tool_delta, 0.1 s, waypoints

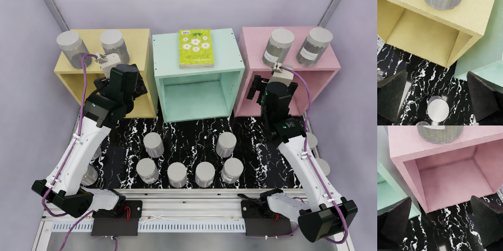R 286 635 515, 26 22 94, 96 1 -26, 87. L -227 603 491, -27 43 86, 93 -11 35, 87. Camera 974, -1 87 49, 100 1 0

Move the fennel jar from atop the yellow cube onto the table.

R572491484491504498500 L565519496512516509500
